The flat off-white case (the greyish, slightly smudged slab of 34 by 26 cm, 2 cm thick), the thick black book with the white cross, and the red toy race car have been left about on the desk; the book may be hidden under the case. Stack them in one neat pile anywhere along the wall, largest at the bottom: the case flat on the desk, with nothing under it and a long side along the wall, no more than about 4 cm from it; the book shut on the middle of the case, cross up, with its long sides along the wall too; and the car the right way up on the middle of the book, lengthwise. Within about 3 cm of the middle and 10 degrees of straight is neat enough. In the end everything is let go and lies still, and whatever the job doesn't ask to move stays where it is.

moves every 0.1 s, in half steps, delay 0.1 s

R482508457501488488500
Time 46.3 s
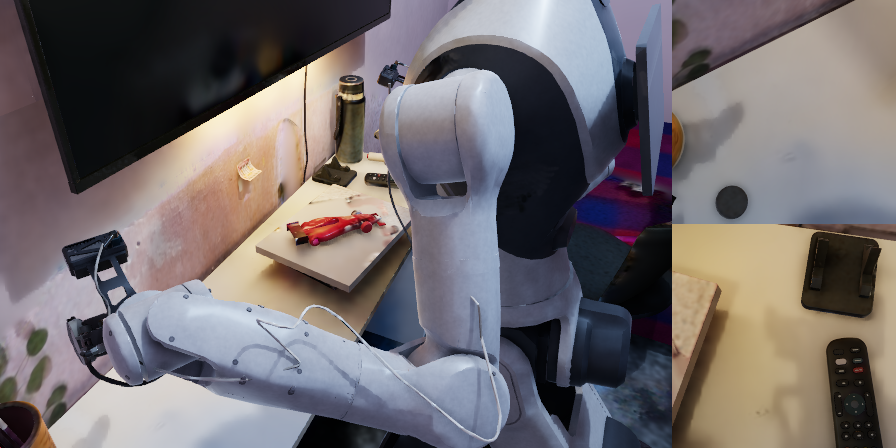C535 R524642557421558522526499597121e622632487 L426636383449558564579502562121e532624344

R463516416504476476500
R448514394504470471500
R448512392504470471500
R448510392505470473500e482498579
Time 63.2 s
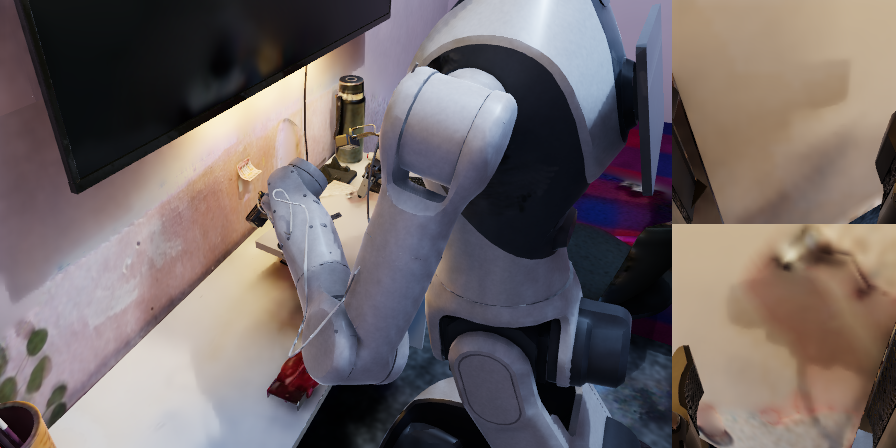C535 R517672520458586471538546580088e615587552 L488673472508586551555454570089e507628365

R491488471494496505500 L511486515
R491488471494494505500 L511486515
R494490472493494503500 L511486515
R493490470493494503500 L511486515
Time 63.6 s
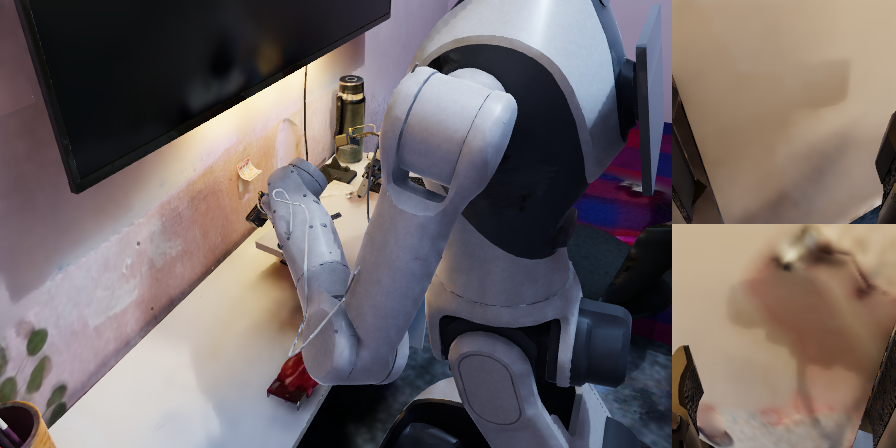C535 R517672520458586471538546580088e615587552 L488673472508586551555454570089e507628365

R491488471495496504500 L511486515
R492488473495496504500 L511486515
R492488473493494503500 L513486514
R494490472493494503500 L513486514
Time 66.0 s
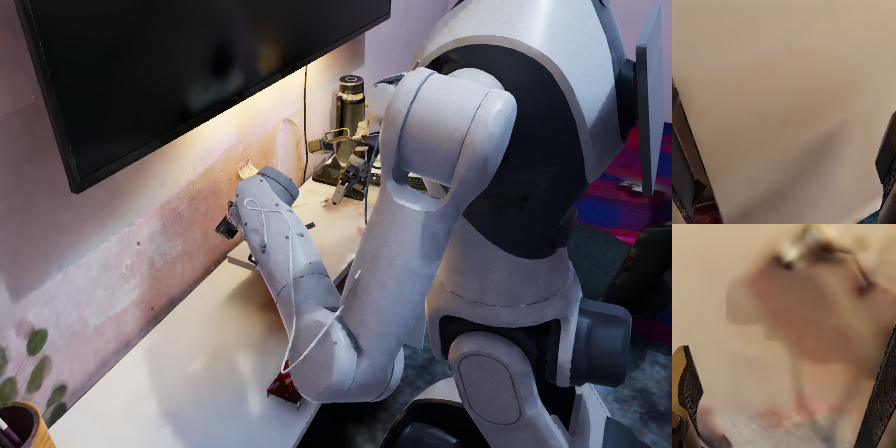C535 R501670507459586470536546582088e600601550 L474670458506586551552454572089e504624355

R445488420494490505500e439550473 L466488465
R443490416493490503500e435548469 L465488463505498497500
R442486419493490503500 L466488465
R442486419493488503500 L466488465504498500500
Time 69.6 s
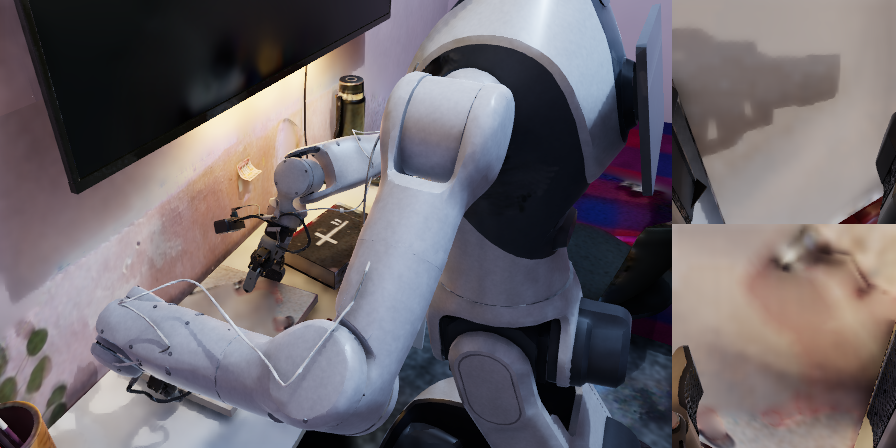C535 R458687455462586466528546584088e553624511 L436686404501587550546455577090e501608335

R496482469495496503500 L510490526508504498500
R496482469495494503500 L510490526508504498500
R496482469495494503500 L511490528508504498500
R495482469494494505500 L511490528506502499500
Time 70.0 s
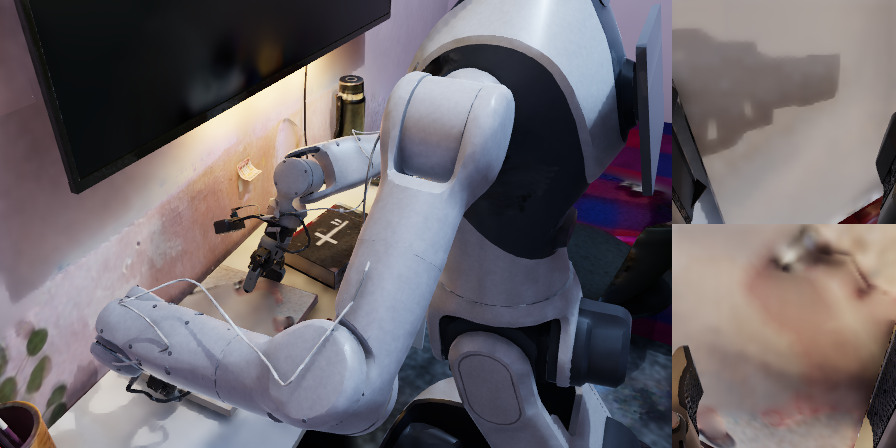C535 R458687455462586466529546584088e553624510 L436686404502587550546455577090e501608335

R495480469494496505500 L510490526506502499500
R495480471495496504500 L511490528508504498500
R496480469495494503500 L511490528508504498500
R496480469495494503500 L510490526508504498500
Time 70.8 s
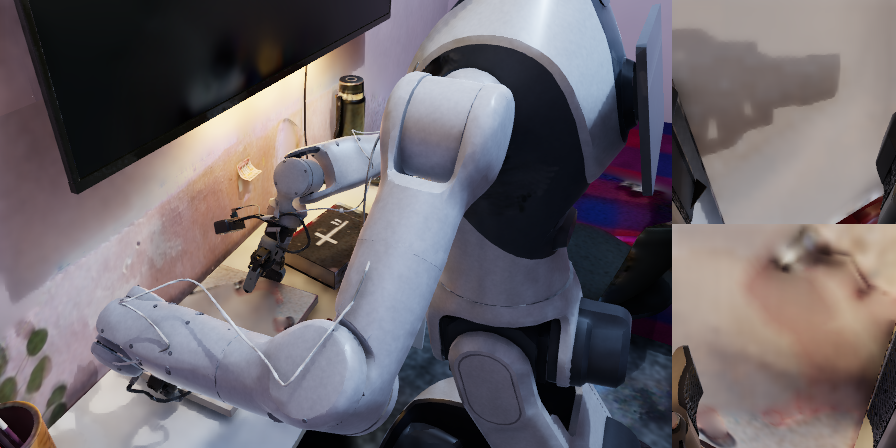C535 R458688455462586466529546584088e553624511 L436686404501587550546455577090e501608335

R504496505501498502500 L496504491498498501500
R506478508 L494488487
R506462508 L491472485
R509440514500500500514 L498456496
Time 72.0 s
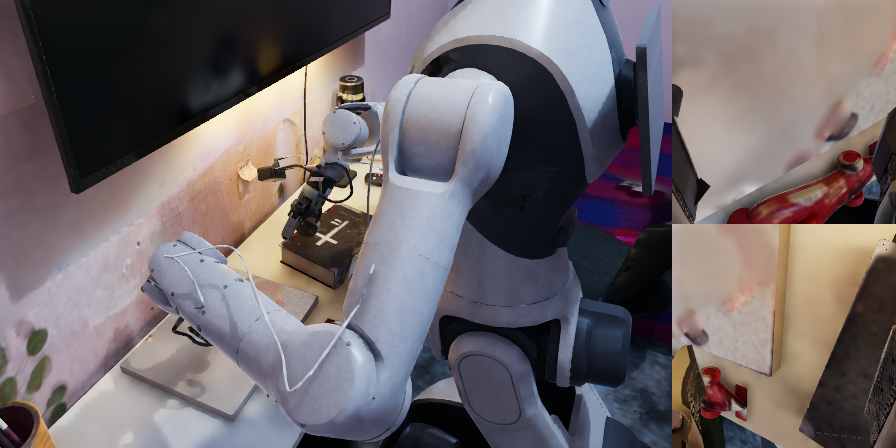C535 R478669477454582467529549582085e579623530 L452674426503584554553453571086e504610335

R593508596503508505500e633478526 L574488611510510502500
R595508595503508505500e633466520 L574488611510512502500
R596508592501508506500 L571488610509512505500
R595508595503508505500 L573488609509510505500
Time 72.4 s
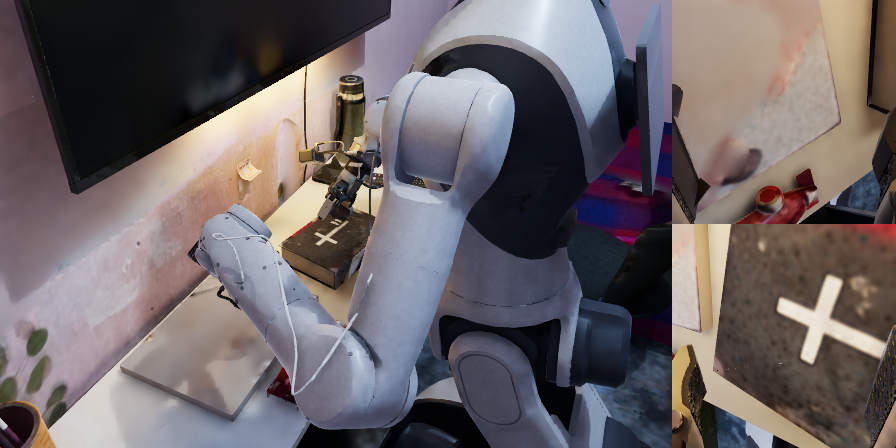C535 R496669495447579469529551581085e604617537 L467674447505582557558451565086e506619344

R596508597504508503500 L574488611510510502500
R579508576504506503500 L574488611510512502500
R562510557503504501500e554434512 L573488609508512503500e516536576
R537508527e527470501 L558490586508508503500e517528565
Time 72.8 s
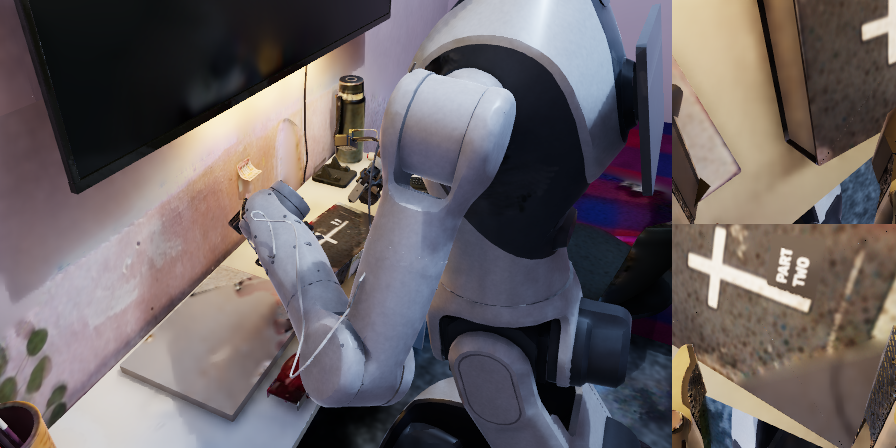C535 R511670512441576472531552579085e622601542 L481672469506579561564450558086e507626356

R515506508 L546490567507506501500
L520496533
L507494515
L497496504
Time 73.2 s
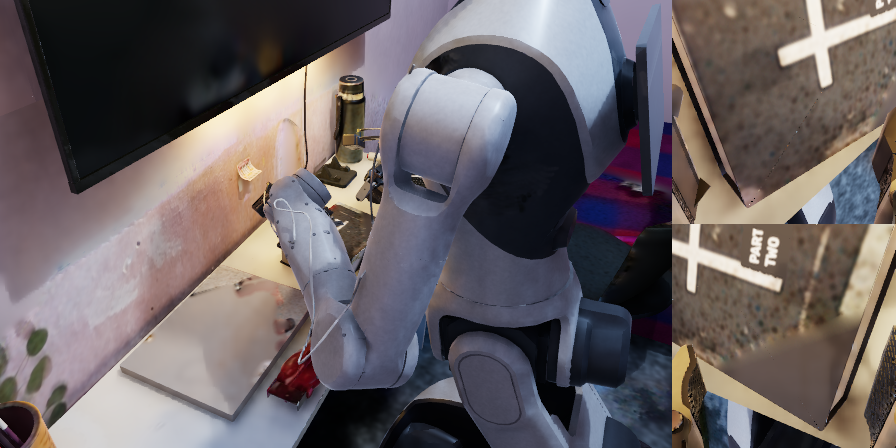C535 R515671514442577473532552579085e626598542 L489672479508577563566449554086e510629364

L497496504
L497496504
L497496504
L499496503
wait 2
R497528499 L498526496499498498500
R494558496 L500554496
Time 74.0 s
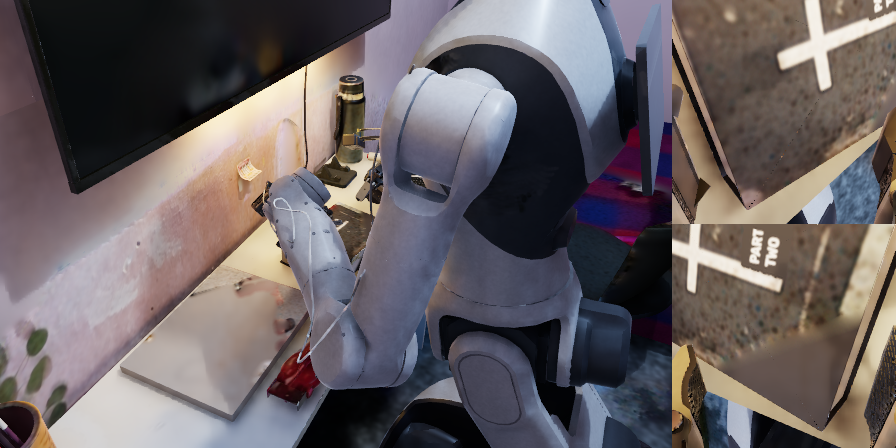C535 R514671514442577473531552580085e625599541 L489672480508577564566449554086e510629365

R495562489 L505560497
R496546486 L510548502
R495532489 L511532506
R497524488 L511524504
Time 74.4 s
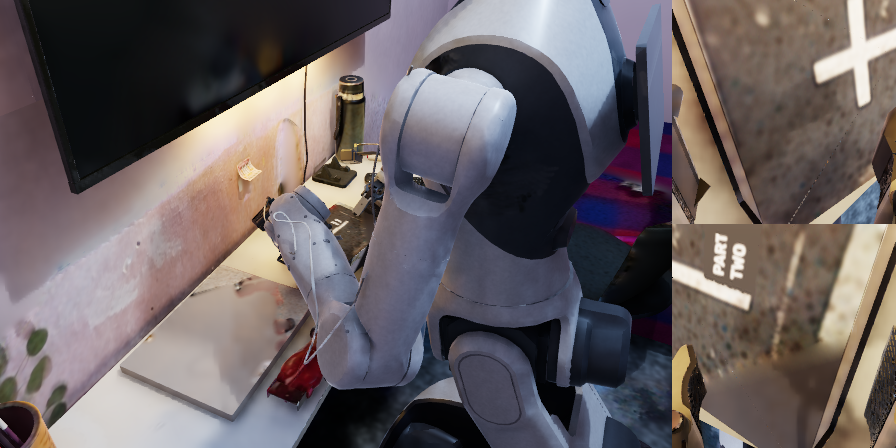C535 R513681513442577473531552580085e624606538 L489681480507577563566448555086e511630366

R492514482 L514512511
R487506477 L517506518
R486504475 L518502520
R489502476 L516500519
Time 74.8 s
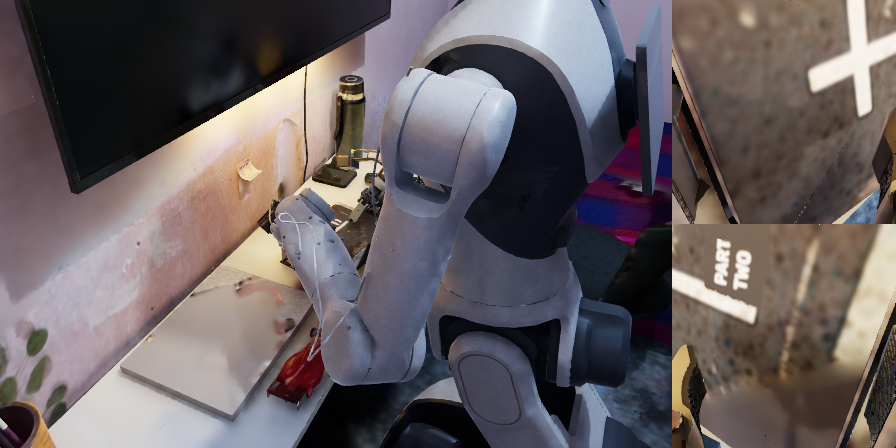C535 R511683511442577474532551580085e622609536 L491684482507578563565449556086e513631368

R492500477 L517498518
R494496478 L518494516
R495492480 L518490514
R495490480 L517488512504502498507
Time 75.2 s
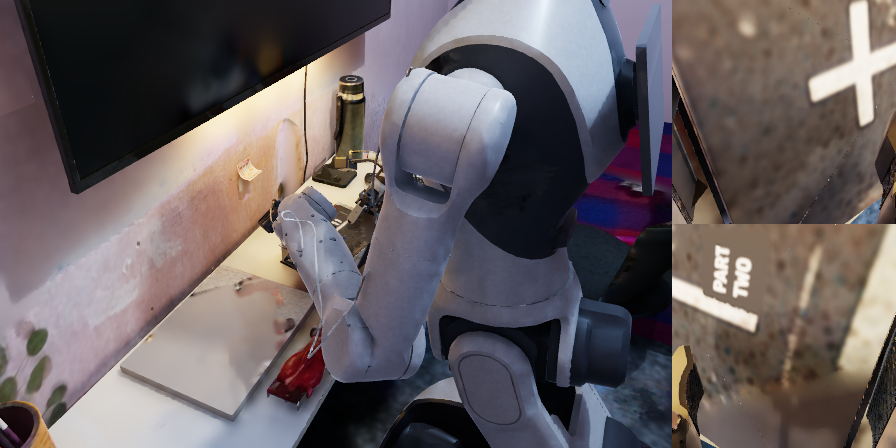C535 R510684511442578475533550580088e621610536 L491684483506578562565450557089e513631369

R494478478 L517476512
R493468477 L518464514
R492444477497496504500 L517444517505504497500
R490426478495496504500 L515426517506504499500
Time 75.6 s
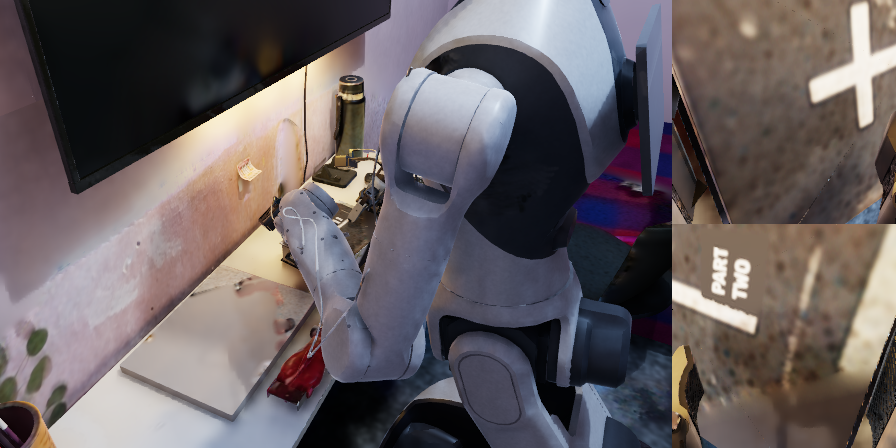C535 R511681510443579476535549580088e621610536 L491682483506579561564450558089e512631369

R490446478496494506500e504496500 L513444518506504499500e503502507
R493474477495494504507e504506494 L517470517506504499500e508504507
R494488474493496503500 L520484515505504497500
R493486475494496505500 L518484516505504497500
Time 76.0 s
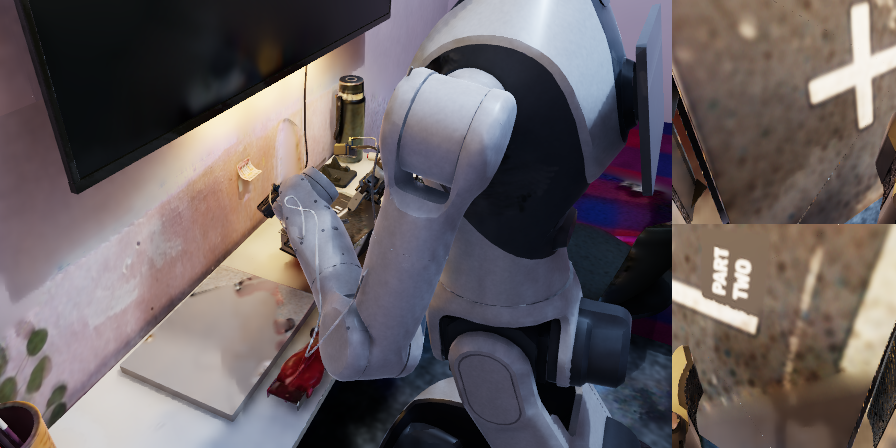C535 R510675510443579476534549581088e622608537 L491675483505579561565451558089e512631369

R493486475495496504500 L518484516505504497500
R493486475495496504500 L518484516505504497500
R493486477495496504500 L518484516505504497500
R493486477494496505500 L518484516505504497500
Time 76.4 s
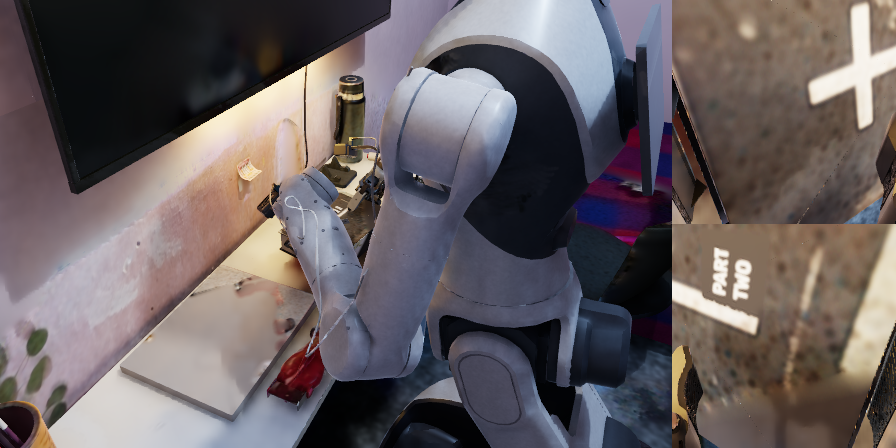C535 R510675510443579477534549580089e622608537 L491675483505579561564450558090e512631369

R493486475494496505500 L518484516506504499500
R493486475495496504500 L518484516506504499500
R493486475495496504500 L518484516505504497500
R493486475495494503500 L520486515505504497500
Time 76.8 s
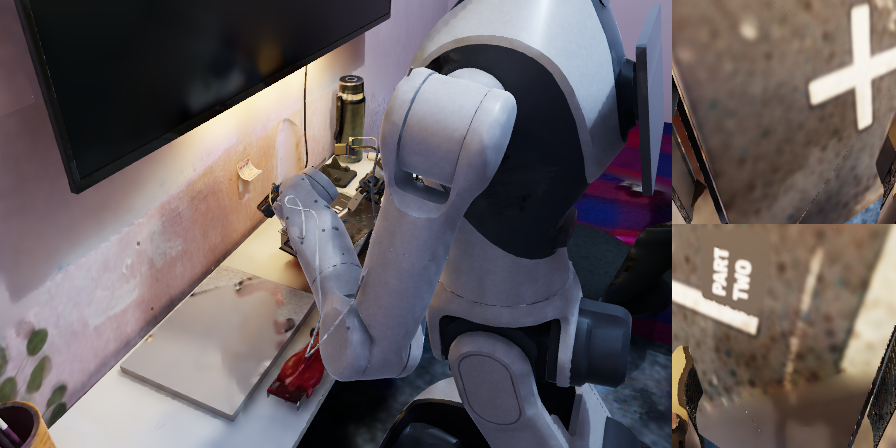C535 R510675510443579477534549580089e622608537 L491675483505579561565451558090e512631369

R493486477493494503500 L520486515505504497500
R493488477494496505500 L520486515505504497500
R494490474494496505500 L520486515505504497500
R494488474495496503500 L520486515505504497500
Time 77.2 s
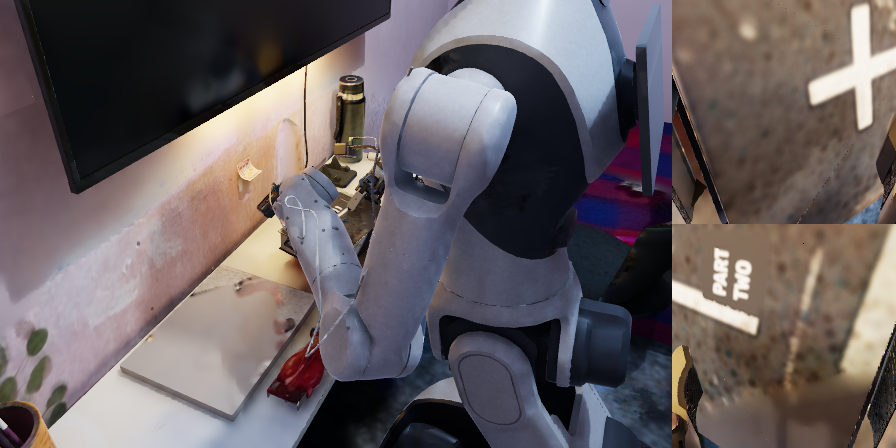C535 R510675510443579477534549580089e622608537 L491675483505579561565451558090e512631369

R493486477495496503500 L520486515505504497500
R493486477495496504500 L520486515505504497500
R494488474495494504500 L519486513505504497500
R494488474495494504500 L519486513505504497500
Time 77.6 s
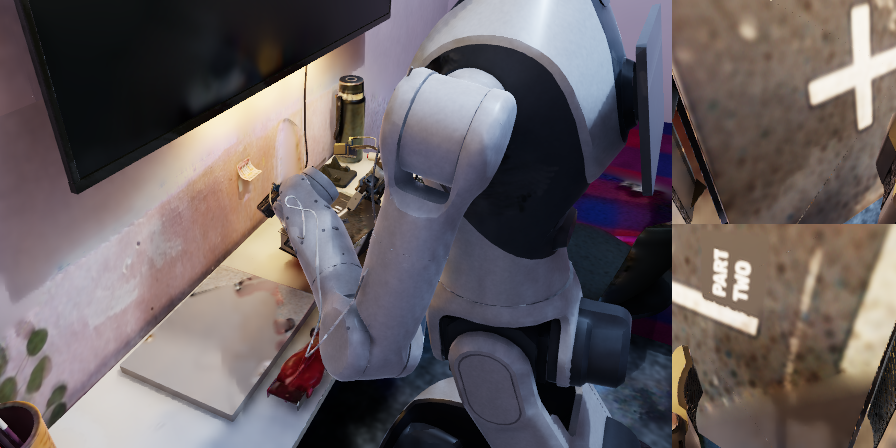C535 R510675511443579477535549580089e622609537 L491675483505579561565451558090e512631369

R473484457495492504500 L502482495505502497500
R454482440495490504500 L484480479505500497500
R441480426493490503500 L471482465505500497500
R440482422493490503500 L471482461505498497500
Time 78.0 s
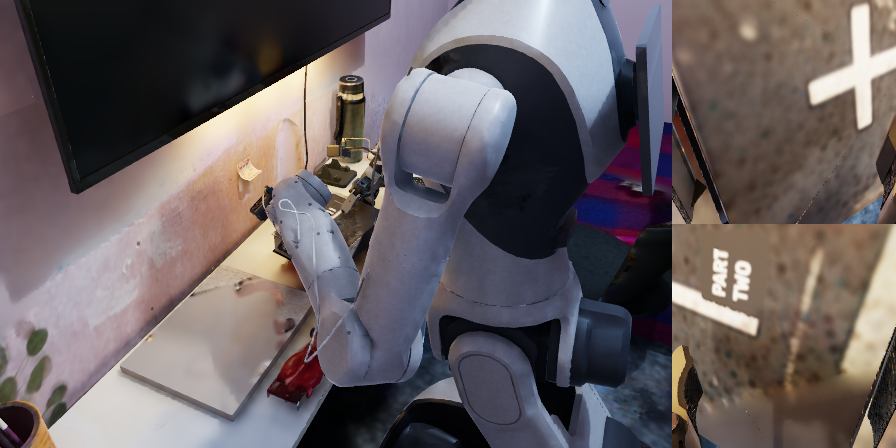C535 R505674506444579476533548581089e617613536 L486674479504579562564450559090e511630366

R452484434492492506500 L485484476
R454484433494490505500 L486486475505500497500
R450488426495490503500 L482484466507500497500
R448484423493488503500 L479486465505498497500
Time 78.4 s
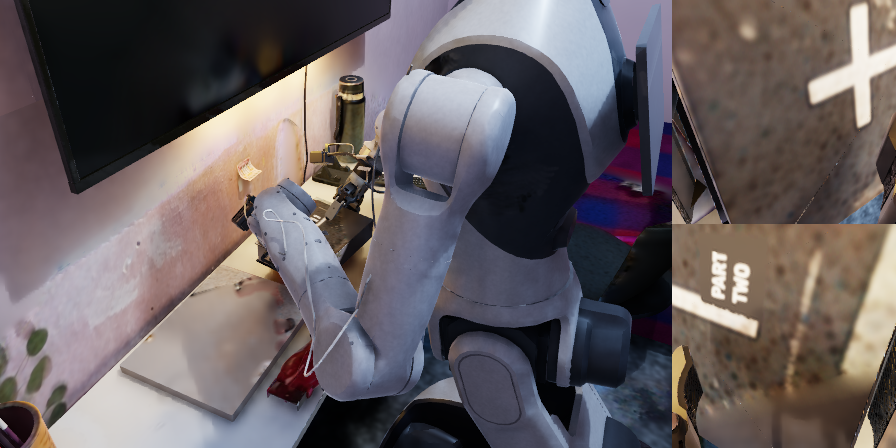C535 R496674498444579475531548582089e608620533 L479674470502578562561450561090e511628359

R448484423493488503500 L479486468505498497500
R448484421495488504500e437536465 L477486464505500497500
R452484421494488505500e444532464 L479486468506500499500e511494477
R453484418493490503500 L479486465506498499500e516494477
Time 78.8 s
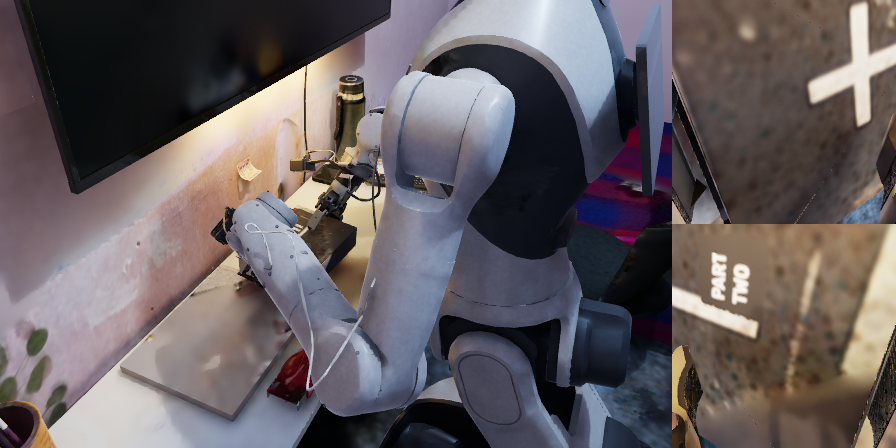C535 R487673489445579473527548584089e596626528 L470674460500578562559450563090e511625353

R451486415494490501500 L479488459505498497500
R455484417495488503500 L481488465505500497500
R455486417495488503500 L481490465505500497500
R455488413495490503500 L481490458505500497500
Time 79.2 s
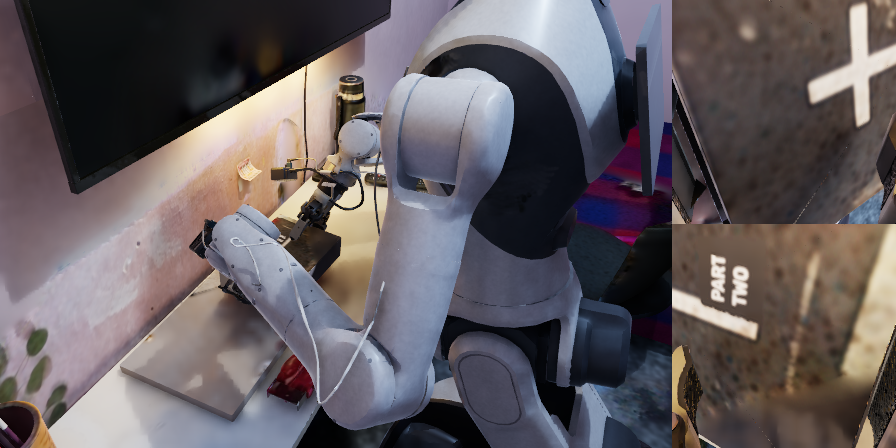C535 R478673479447579471525548584089e586629523 L463673450498578562557450565090e512623347

R460484415493490503500 L483490464505500497500
R462484414494490505500e453514451 L483492464505500497500
R460486409495490504500e449514447 L481492458505500497500
R464484409495490503500 L481494460
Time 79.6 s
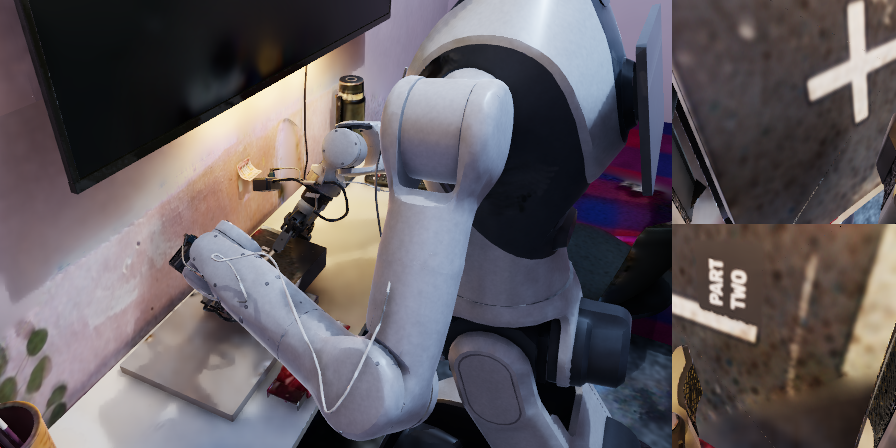C535 R470674469447579470524548585089e576631517 L456673439497578563555449566090e513620342

R463484411495490503500 L482492462505500497500
R460484409495488503500 L481492458505500497500
R464484413495490503500 L483494464e508494489
R468482418495490503500e462500447 L486494469506502499500e508498494
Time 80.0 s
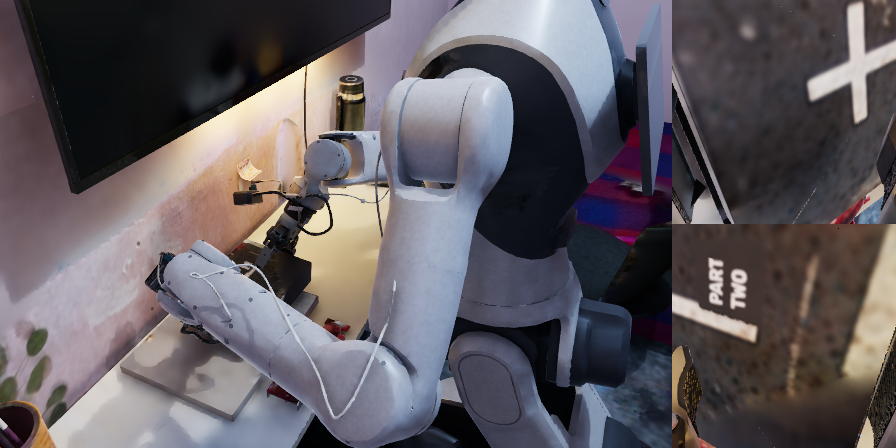C535 R463675457448580469522548585089e567632509 L449674427495578562554450567090e513616337

R472484425495490504500e467500449 L489494476508500498500
R476484430493492503500 L493496481505500497500
R480482439493492503500 L498494490
R483484444495492504500 L500496496505502497500
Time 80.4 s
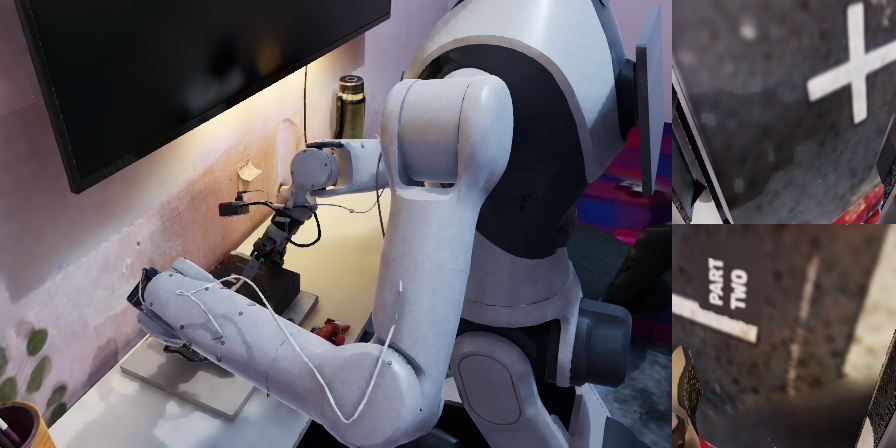C535 R458676450449580468521548585089e562632502 L445674419494578562553449568090e513615336

R485486449495492504500 L502498499505502497500
R489488452495492504500 L506498504506504499500
R490486456495492504500 L508496507506504499500
R491484458495492504500 L506496508506504499500
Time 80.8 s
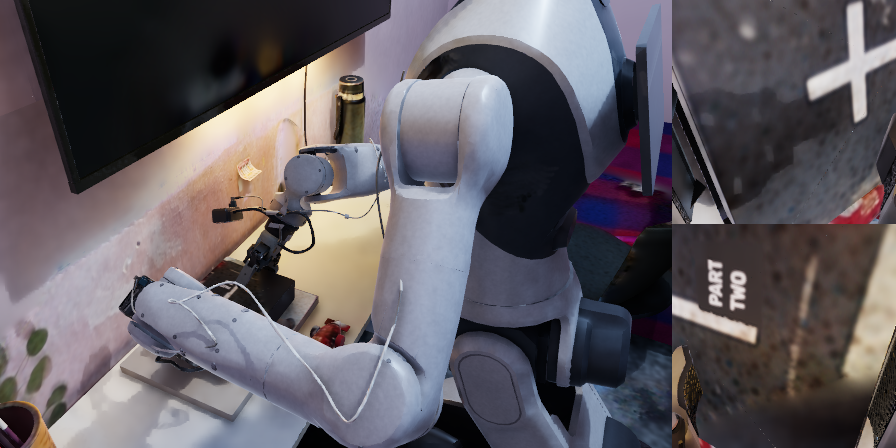C535 R456677446449580468521548585089e559631499 L443676416494578562552449568090e513615335

R493486461495492504500 L508498512506504499500
R494488463495492504500 L509500515506502499500
R497490466495492504500 L511502519506502499500
R497488466495492504500 L514502520505504497500
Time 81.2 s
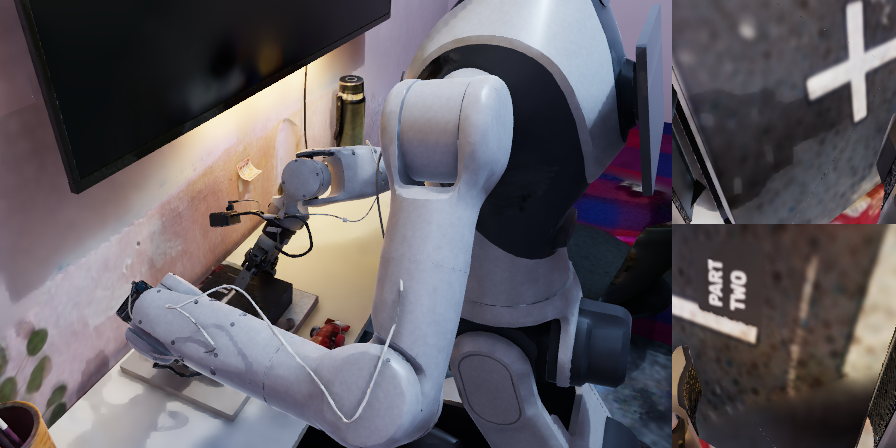C535 R455678445449580467520548586089e559631497 L442677414494578562552449569090e513615335

R500486467495494504500e499502483 L514498520505504497500
R500484467495494503500e500502485 L513492523506504499500
R500482467495494503500 L513490523506504499500
R498482468495494503500 L513490523506504499500
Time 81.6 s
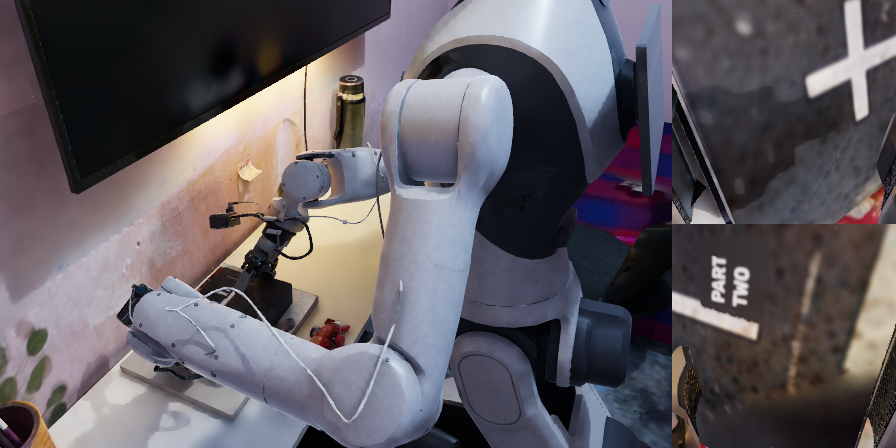C535 R455679445449580468520547586089e559631496 L442678414494578562552449569090e513615335

R498482468495494503500 L513490523506504499500
R498482468495494503500 L513490523506504499500
R498482468493494503500 L513490523506504499500
R498482468493494503500 L513490523506506499500
R499482470495494503500 L513490523506506499500
R499482470495494504500 L513490523506504499500
R498482468495494504500 L513490523506504499500
R498482468495494503500 L513490523506504499500
R502488495498498501500 L503490501504502498500
R505492520500500500500 L493492479500500500500
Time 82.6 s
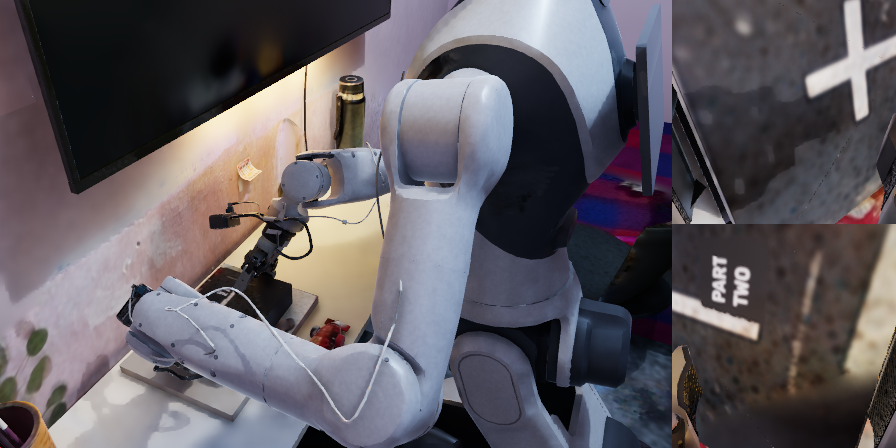C535 R455679445449580467520548586089e559631497 L443678414494578562552449569090e513615335

R506474522 L491476476
R506460522 L492464477
R515452533504502503514 L507460486495508504528
R524448546506502504500 L519460489493518510529
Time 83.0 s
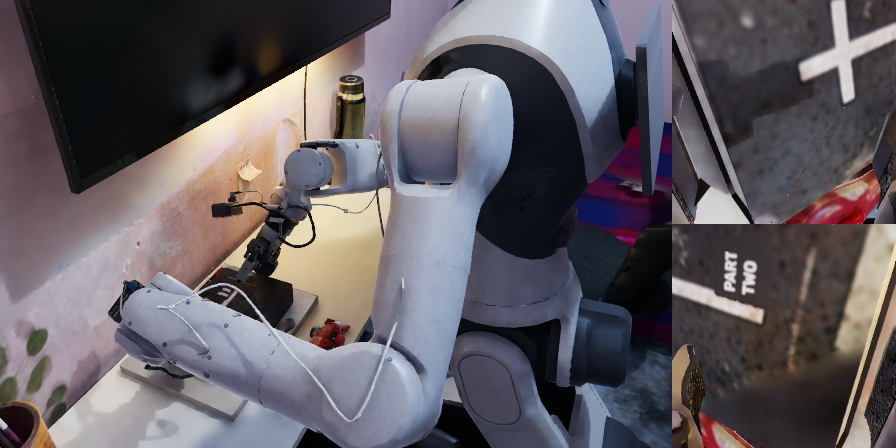C535 R456673448449579467519548586088e561631501 L441672411495578562553449568091e513612333

R542456571508502503494 L539474493492530515519
R554464592511502504487e559508552 L551488492487540519500
R565474611515504504491e577508552 L565502492484546523500
R573478609513504505500 L569508492485550525500
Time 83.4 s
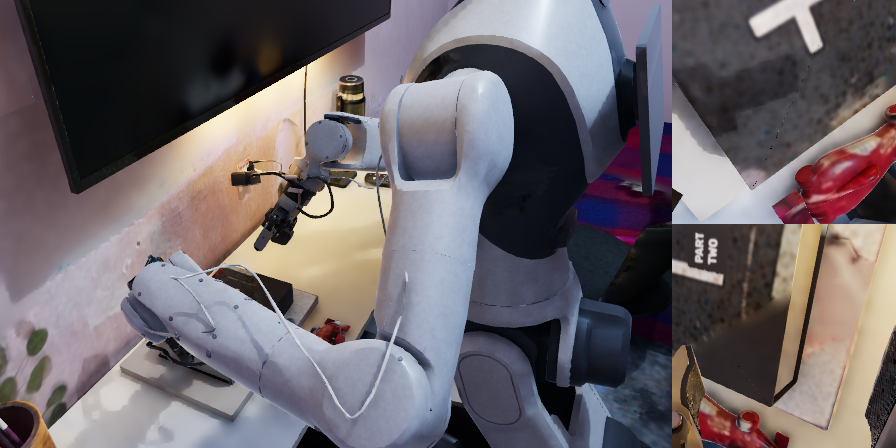C535 R465664463446580473519543588086e568631510 L449667410499582557574462556114e514607328

R559484589511502504500 L574510494485552525500
R546490569510502502500 L574510494485552525500
R525496535 L575508496484552523500
R510502513e512504497 L574508494484550523500
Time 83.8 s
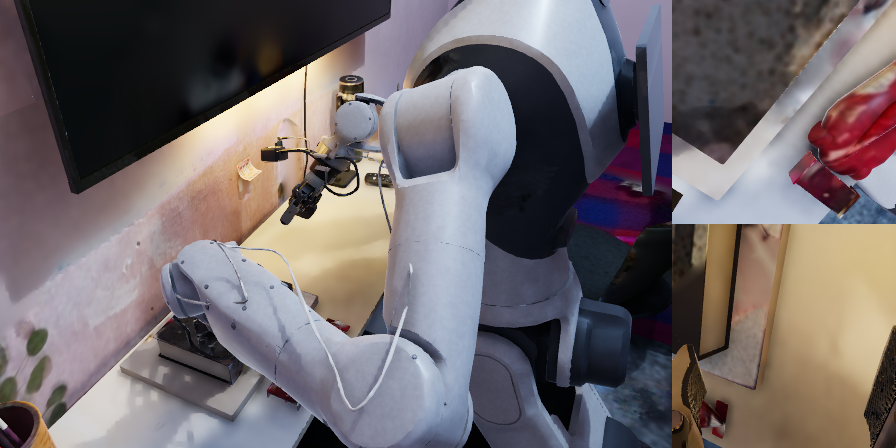C535 R475660479443580480520537591085e581631519 L463669408502588548595484527114e516601323

R504502500e504506489 L573508497485552525500e522484485
L575510496485552525500e520482486
L576508498487550524500
L577508495484552523500
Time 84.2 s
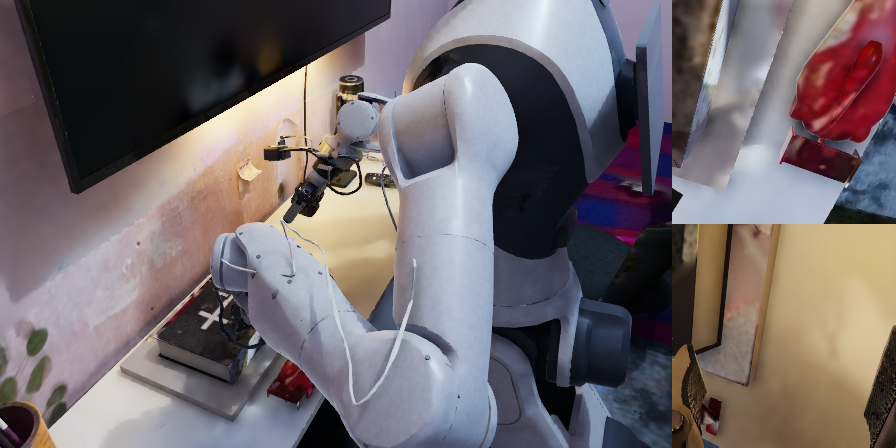C535 R476660480443580480520537591085e582631519 L476670407499593537599505490114e519597320

L565506496488542517500
L550504499493530512500e481466487
L528504498495514504500e481474491
L516504497497506499500
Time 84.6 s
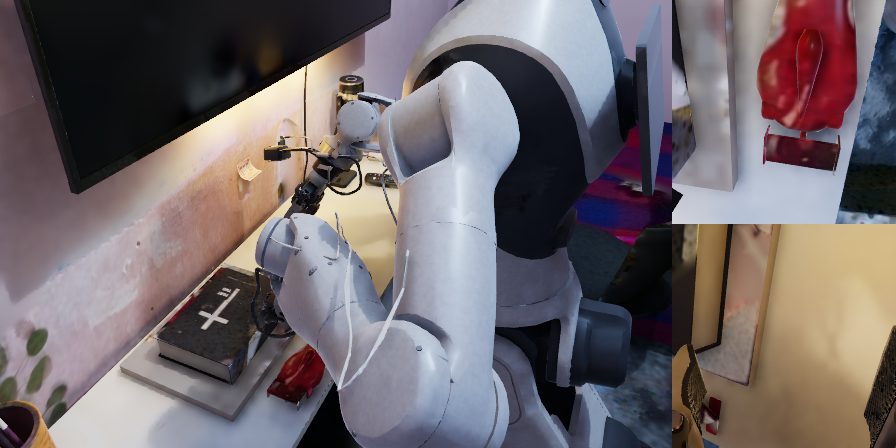C535 R476660480443580480520537591085e582631519 L487671407496595531592515464114e519592317

L504502498
hold
L504500498
hold
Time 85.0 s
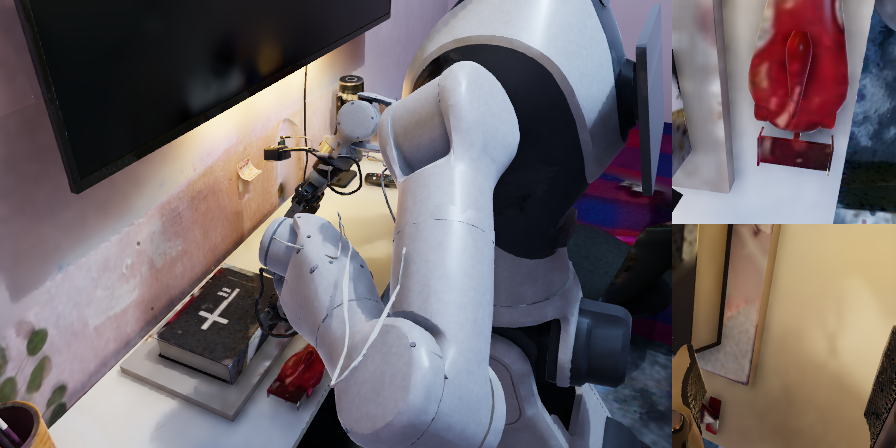C535 R476660480443580480520537591085e582631519 L487671407496595530592515463114e518591317

hold
hold
hold
L501530502
L500556504
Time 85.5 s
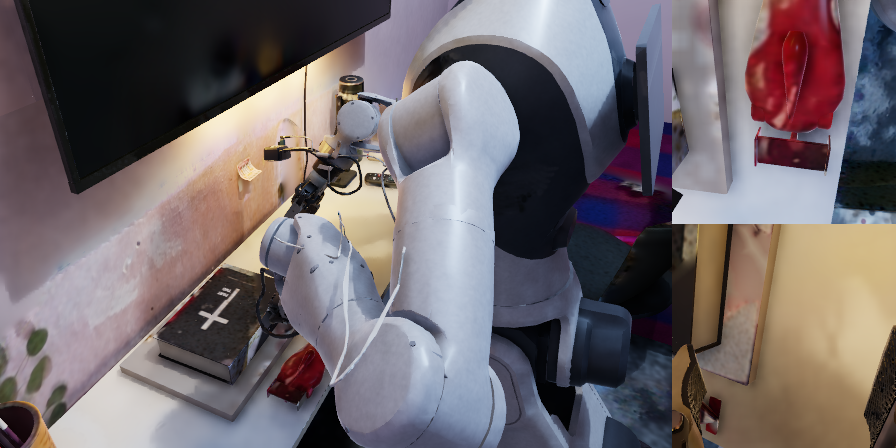C535 R476660480443580480520537591085e582631519 L488672406496595530591515463114e518592317

L504552503
L502542504e491514509
L500538504e489512510
L498534501
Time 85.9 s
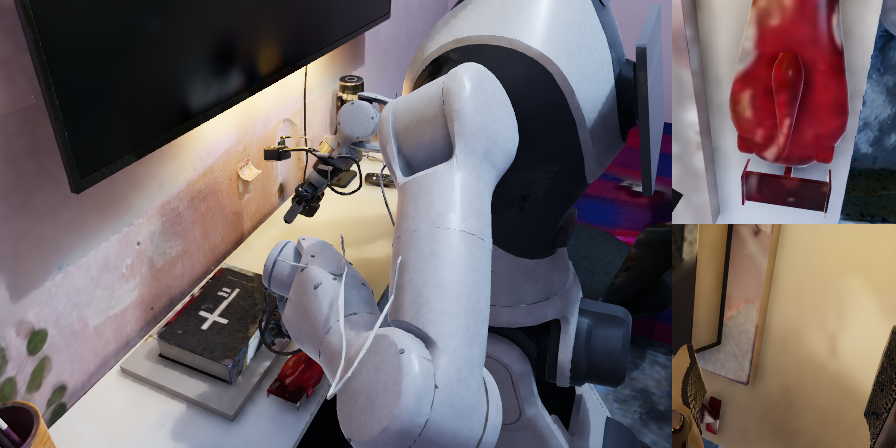C535 R476660480443580480520537591085e582631519 L488682407497595530592515463114e518596319

L499528503
L499518503
L499514503
L499514503
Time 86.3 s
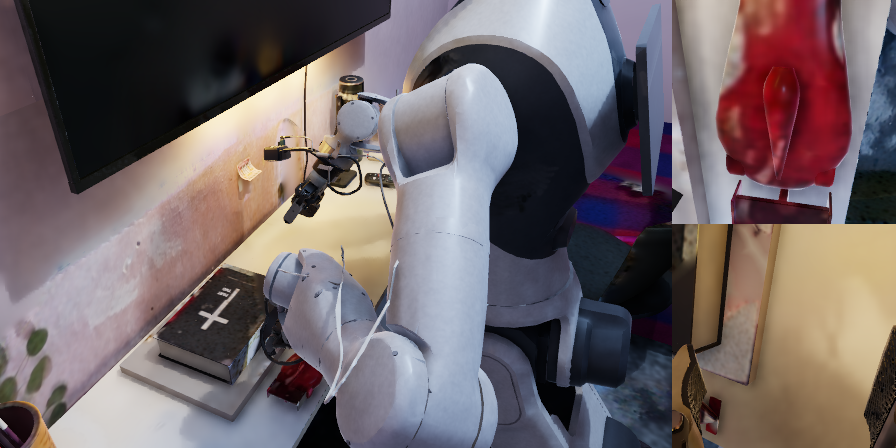C535 R476660480443580480520537591085e582631519 L488687407497595530592515463114e518598320

L501514502e490502502
L499512503e490500502
L497512499
L498512501
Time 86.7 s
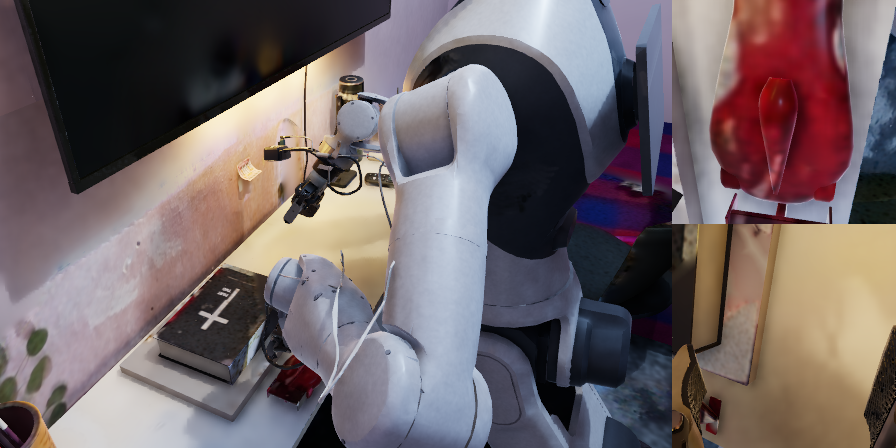C535 R476660480443580480520537591085e582631519 L488690407497595530592515463114e517599321

L499512503
L499506503500498500460
L498502501500498500460
L498500501501500502460
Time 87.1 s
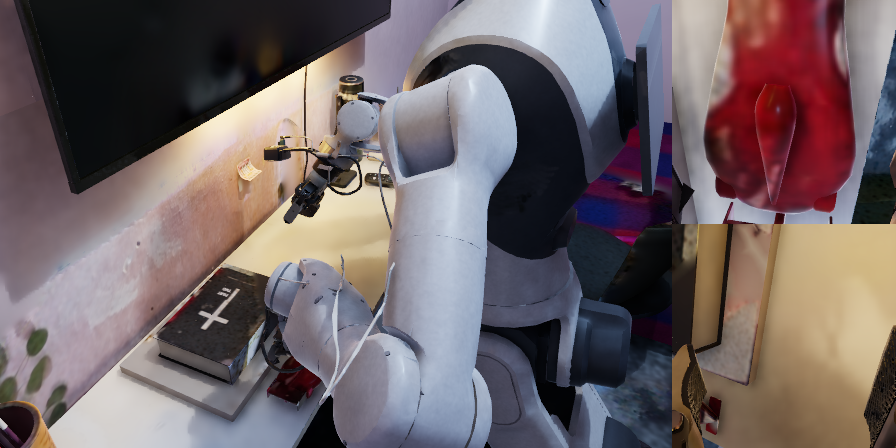C535 R476660480443580480520537591085e582631519 L488691407497595530592515463093e517600322

L498500501501500502460
L500502500500500500460
L500502500500500500460
L500500500500500500460
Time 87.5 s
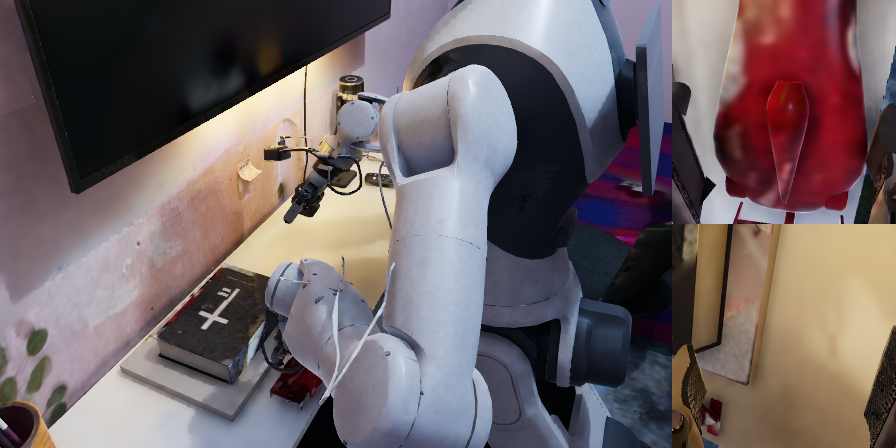C535 R476660480443580480520537591085e582631519 L488691408496595530592515463080e517599321

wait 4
L500454500
L500406500
L477398508
L464414512
